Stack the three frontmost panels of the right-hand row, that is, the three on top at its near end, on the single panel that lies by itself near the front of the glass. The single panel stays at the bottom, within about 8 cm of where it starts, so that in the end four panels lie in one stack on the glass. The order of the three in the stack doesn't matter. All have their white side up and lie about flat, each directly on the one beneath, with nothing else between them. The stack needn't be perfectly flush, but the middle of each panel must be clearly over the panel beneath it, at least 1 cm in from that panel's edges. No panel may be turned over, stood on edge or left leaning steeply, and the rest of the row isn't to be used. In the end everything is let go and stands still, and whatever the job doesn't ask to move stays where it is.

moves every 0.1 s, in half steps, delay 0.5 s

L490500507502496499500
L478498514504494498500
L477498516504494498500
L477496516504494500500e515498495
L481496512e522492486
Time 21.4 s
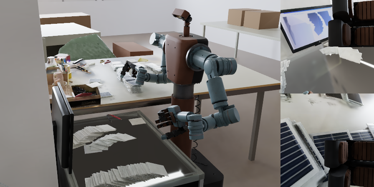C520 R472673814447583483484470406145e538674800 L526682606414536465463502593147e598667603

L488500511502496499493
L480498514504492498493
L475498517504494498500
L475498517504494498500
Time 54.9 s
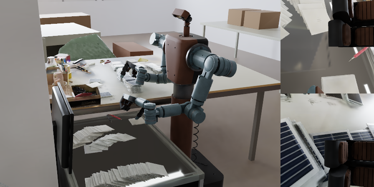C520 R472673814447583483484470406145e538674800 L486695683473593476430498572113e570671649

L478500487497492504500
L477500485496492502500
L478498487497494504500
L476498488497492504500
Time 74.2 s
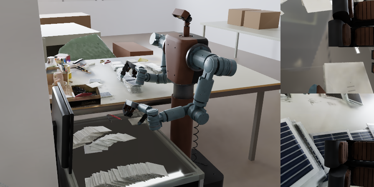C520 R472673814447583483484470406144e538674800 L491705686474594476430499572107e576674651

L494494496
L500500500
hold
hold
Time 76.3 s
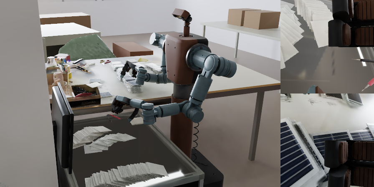C520 R472673814447583483484470406144e538674800 L474695674472590467420497560113e567670649

L479500486499494503500
L479500486499492503500
L477500485497492504500
L477502485496492502500
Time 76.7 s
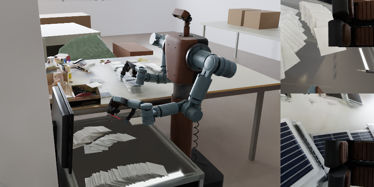C520 R472673814447583483484470406144e538674800 L469695671472589464417496555113e566669649

L479502486499492503500
L479502486499494503500
L479502486497494504500
L478500487497492504500
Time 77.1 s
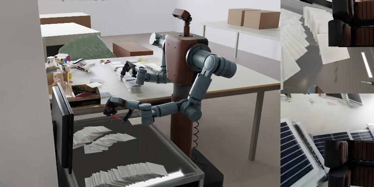C520 R472673814447583483484470406144e538674800 L464695668471587461414495551113e564668649

L479502486499492503500
L479504486499494503500
L482504487498494501500
L482502487499494503500
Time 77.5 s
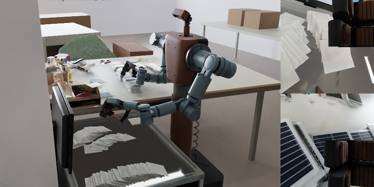C520 R472673814447583483484470406144e538674800 L459696664472586457411494546113e563666649

L483504488499494503500
L487504491498494501500
L487502493
L489502492499496503500
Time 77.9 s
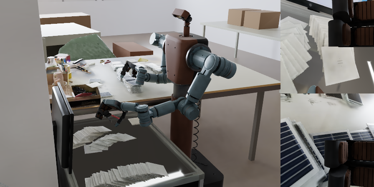C520 R472673814447583483484470406144e538674800 L454697661472584454409492541113e561665650

L489500492
L490500494500496500500
L495502494
L496502496
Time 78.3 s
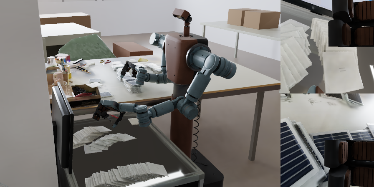C520 R472673814447583483484470406144e538674800 L451697658473583452408492537113e559664650

L493502495
L493502495
L496502496
L496502496
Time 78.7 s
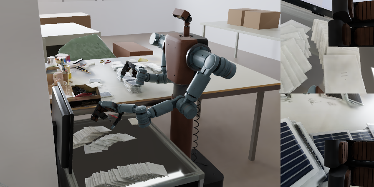C520 R472673814447583483484470406144e538674800 L449698657474583451407491535113e558663650

L496502496
L496502496
L496502497
L496500497
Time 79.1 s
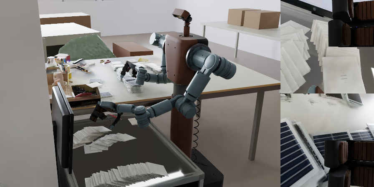C520 R472673814447583483484470406144e538674800 L448698656473583451407491535113e557661650

L496500497
L496502497
L496502497
L496500497
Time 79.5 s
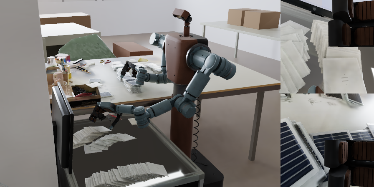C520 R472673814447583483484470406144e538674800 L447699656473583451407491535113e556661649

L496500497
L496502497
L498502496
L498502496
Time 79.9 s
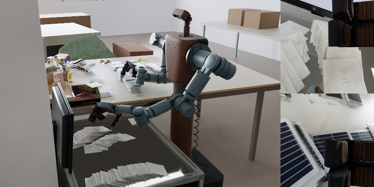C520 R472673814447583483484470406144e538674800 L446699655473583451407491535113e555660648

L496500497
hold
hold
hold
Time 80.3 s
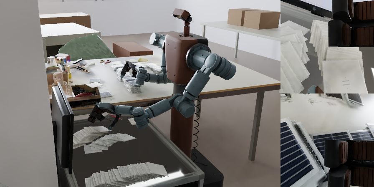C520 R472673814447583483484470406144e538674800 L445699655473583451407491535113e554659648

hold
L500502500
L500504500
L502504499
